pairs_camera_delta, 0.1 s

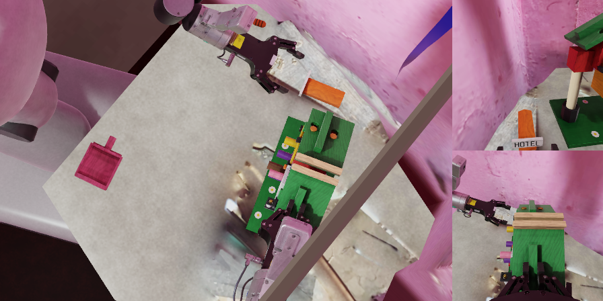R 111 97 1127, 31 -71 63, 93 35 -7, 12. L 121 -153 1347, 86 45 26, -42 89 -14, 68. Camera 1343, 0 -18 -98

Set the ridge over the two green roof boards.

R: position x=+1 y=-2 z=+4 rotation rx=-0.2 ry=+0.0 rz=-0.1 grip=-12 | L: position x=+0 y=+0 z=+0 grip=+1
